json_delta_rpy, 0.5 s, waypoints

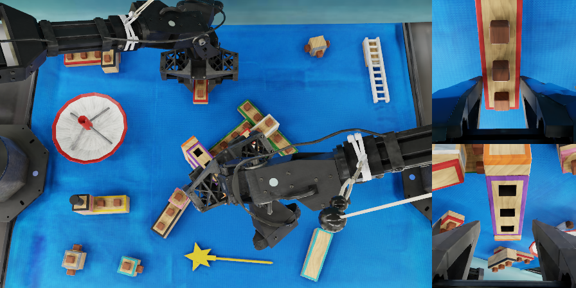R -9 16 140, 33 32 -89, -65 76 3, 44. L 192 50 46, 1 1 -100, 0 -100 -1, 31. Camera -174 -5 791, 30 2 -95, 2 -100 -2

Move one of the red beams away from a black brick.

{"right": {"position": {"x": -0.2, "y": 0.0, "z": 0.0}, "rotation": {"roll": 0.1, "pitch": 0.4, "yaw": 0.2}}, "left": {"position": {"x": 4.3, "y": -6.0, "z": -8.9}, "rotation": {"roll": -1.0, "pitch": -0.7, "yaw": -0.1}, "grip": 0.00}}
